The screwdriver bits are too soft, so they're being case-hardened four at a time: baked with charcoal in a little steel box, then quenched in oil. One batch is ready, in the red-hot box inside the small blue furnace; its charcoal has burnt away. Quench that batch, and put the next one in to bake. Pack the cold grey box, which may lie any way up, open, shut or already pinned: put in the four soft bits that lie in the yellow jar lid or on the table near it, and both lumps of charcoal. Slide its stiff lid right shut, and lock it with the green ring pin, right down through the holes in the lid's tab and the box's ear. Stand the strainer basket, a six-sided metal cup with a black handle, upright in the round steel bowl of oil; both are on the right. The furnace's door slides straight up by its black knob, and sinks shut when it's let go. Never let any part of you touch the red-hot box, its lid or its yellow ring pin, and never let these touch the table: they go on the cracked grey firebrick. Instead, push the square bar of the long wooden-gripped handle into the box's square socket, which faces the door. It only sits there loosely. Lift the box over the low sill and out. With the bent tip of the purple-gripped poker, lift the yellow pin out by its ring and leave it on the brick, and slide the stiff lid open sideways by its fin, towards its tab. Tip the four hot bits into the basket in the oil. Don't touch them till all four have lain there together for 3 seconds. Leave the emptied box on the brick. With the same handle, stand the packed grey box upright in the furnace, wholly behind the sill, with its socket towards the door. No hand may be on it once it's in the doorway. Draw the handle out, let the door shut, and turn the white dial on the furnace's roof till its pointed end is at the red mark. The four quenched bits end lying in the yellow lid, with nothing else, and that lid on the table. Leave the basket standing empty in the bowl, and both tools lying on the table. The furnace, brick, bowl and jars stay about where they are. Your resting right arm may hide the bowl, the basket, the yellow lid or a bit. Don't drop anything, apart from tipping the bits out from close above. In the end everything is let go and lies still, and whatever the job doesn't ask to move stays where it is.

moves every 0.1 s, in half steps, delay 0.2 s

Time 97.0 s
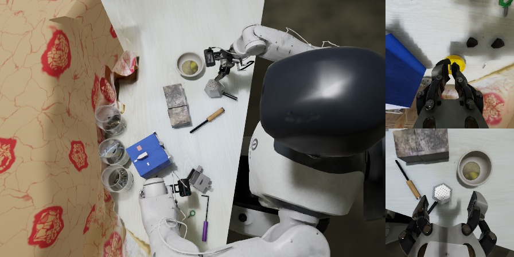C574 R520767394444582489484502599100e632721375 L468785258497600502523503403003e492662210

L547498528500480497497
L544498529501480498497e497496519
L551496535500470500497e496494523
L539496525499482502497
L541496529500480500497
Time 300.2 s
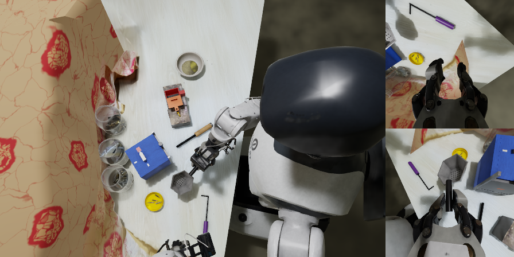C574 R501767283453564439425508566017e604745352 L490749209513599507532502405032e528632172

R537498565493504489490
R528500541495502493490
R517500548495504493490
R518496559492504491490
R515498575494506492490
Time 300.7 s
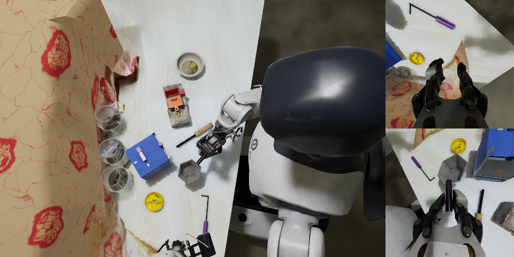C574 R508766294455563436428516567017e612741358 L490749209513599507532502405032e528632172

R512498549497502495490
R512498549497504495490
R515494560492506494490
R517498574494506492490
R512500551497504495490
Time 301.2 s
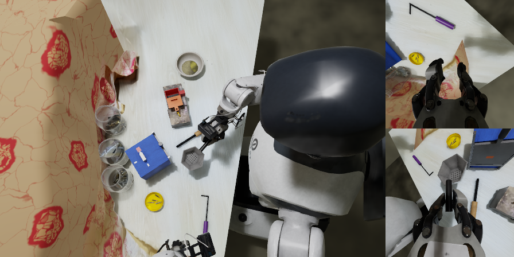C574 R511765310457561434432526569017e618736366 L490749209513599507532502405032e528632172

R512498551497508495490
R515494560492510494490
R515494572494510492490
R513498550497508495490
R512496551497510495490
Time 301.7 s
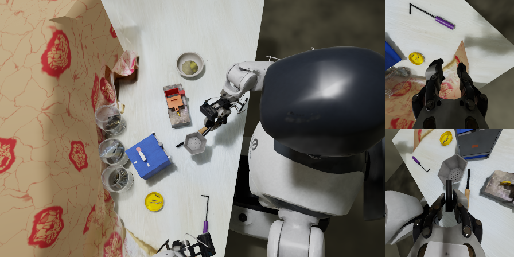C574 R515763326455560434438533571017e624730371 L490749209513599507532502405032e528632172

R515490560492512494490
R514492574494516495490
R512498549495510496490
R512496549495512496490
R514488561494518495490
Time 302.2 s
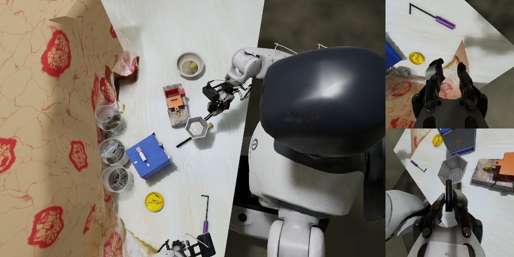C574 R517761339451559436446538575017e629725372 L490749209513599507532502405032e528632172

R515490572494520495490
R512494549495514496490
R510496550495514496490
R510494563493518496490
R510496576495520496490
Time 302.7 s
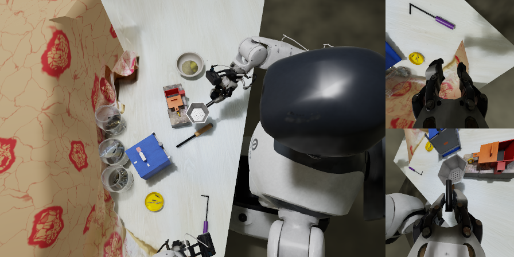C574 R520759353445558440458543580017e633722371 L490749209513599507532502405032e528632172

R507498550497514497490
R503500549496514499490
R503502562494518501490
R501504574496522499490
R500502550496514499490
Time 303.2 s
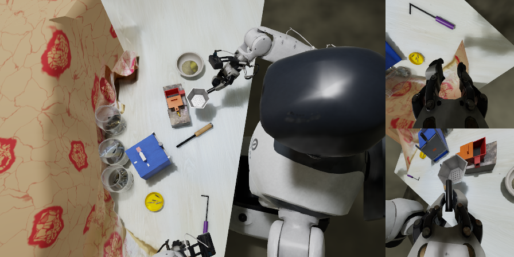C574 R521758370436556447472547584017e635721371 L490749209513599507532502405032e528632172

R496506549497512500490
R492510563497516503490
R490510575497520503490
R495506550499514502490
R490510549500514503490
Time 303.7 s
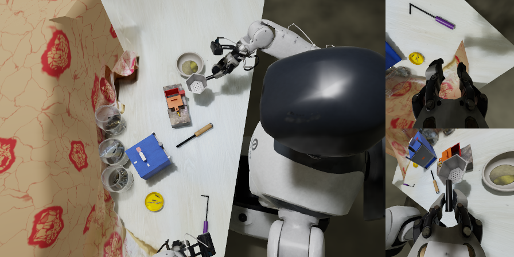C574 R520761386429555456485550586017e634722371 L490749209513599507532502405032e528632172

R486516561499516504490
R485518568497518503490
R490512546499512502490
R488510545500512503490
R487514549499514504490
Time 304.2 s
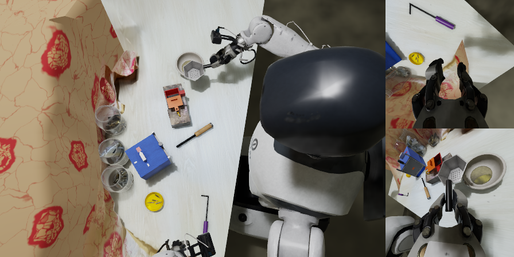C574 R518764399423554465496550587017e631724372 L490749209513599507532502405032e528632172

R487512549499514504490
R491510539500510503490
R492506532499508502490
R495504519
R495506512
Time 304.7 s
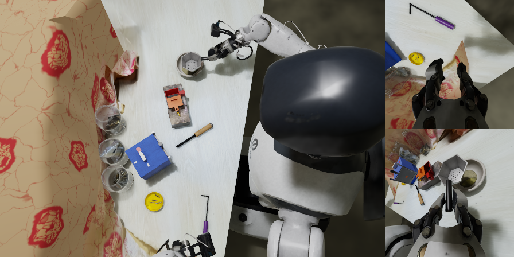C574 R516768410419552473504550587017e627726373 L490749209513599507532502405032e528632172

R496510507500502503490
R498512509e491512492
R498512509
R495510509499504502490
R496508507
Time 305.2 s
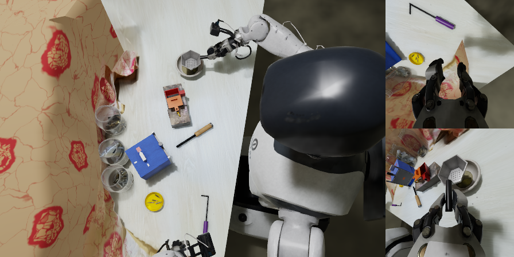C574 R515771413418552475505550586017e626728373 L490749209513599507532502405032e528632172

R498510506
R499506504
hold
hold
hold
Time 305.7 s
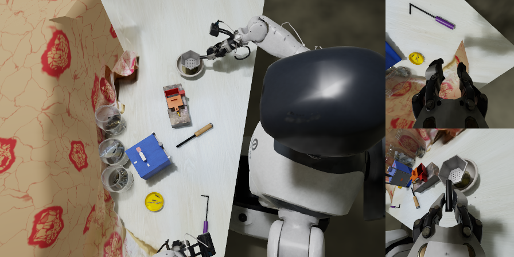C574 R515773414418552476506550586017e624729373 L490749209513599507532502405032e528632172

hold
R499516502500502503490
R497532503
R500530500
R500522500499502502490
R499522502
R500526500
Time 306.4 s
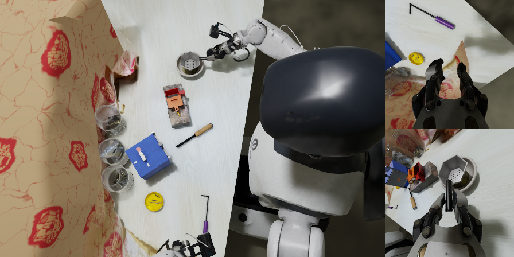C574 R514777415416550477506550586017e623730372 L490749209513599507532502405032e528632172

R500518500502502501490
R500514500
R501514498
R500514500
R501514498
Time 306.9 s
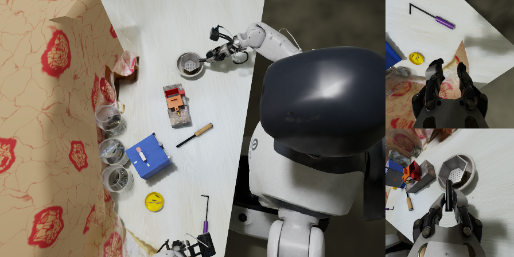C574 R514782415416549478506550587017e622732370 L490749209513599507532502405032e528632172

R500514497
R500510497
R500504500
hold
hold
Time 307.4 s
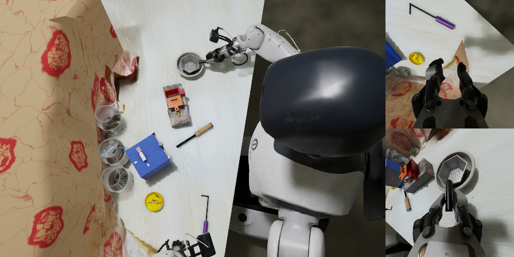C574 R514784415416549478507550587017e621732370 L490749209513599507532502405032e528632172

hold
hold
R501500498499500502520
R501500498499500502520
R500502500500500500515
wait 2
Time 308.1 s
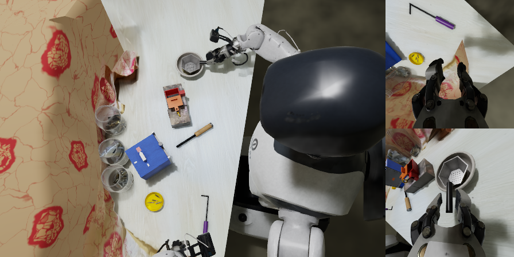C574 R514784415416549478506550586034e621732370 L490749209513599507532502405032e528632172

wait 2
R514486502
R526470506
R541452510
R545440512
R547428513
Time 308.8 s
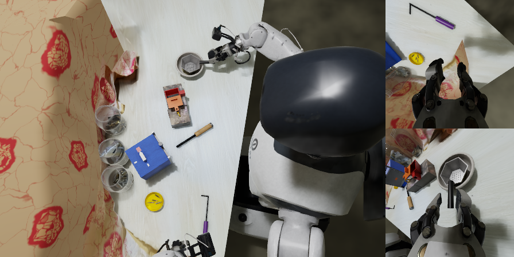C574 R518778416415548477506551586035e625730370 L490749209513599507532502405032e528632172

R548422511
R539436509
R530452507
R517474504
R506492502
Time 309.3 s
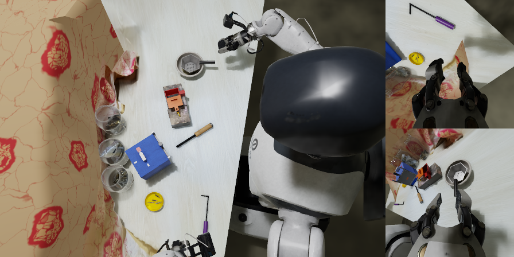C574 R527763418415548478506550586035e633723370 L490749209513599507532502405032e528632172

hold
hold
hold
hold
hold
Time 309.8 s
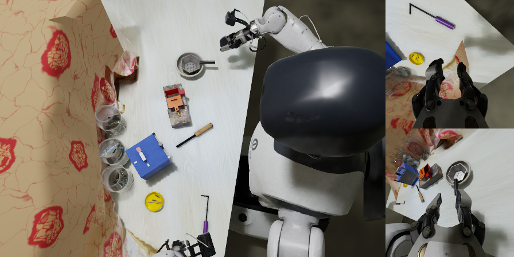C574 R529760418416549478506550586035e634722370 L490749209513599507532502405032e528632172

hold
hold
hold
hold
hold
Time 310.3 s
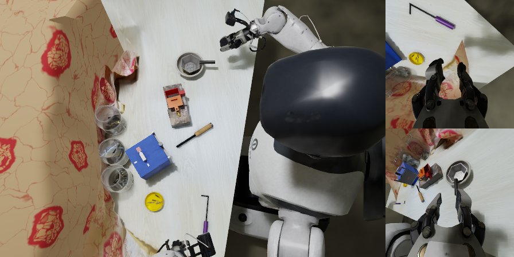C574 R529761418416549478506550586035e635722370 L490749209513599507532502405032e528632172

hold
hold
hold
hold
hold
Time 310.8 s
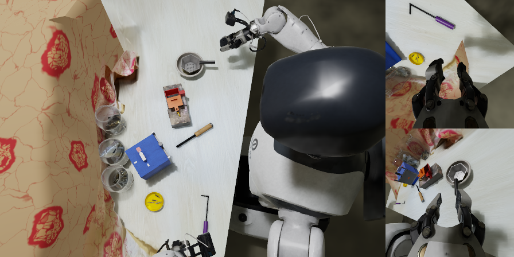C574 R529760418416549478506550586035e635722370 L490749209513599507532502405032e528632172

done
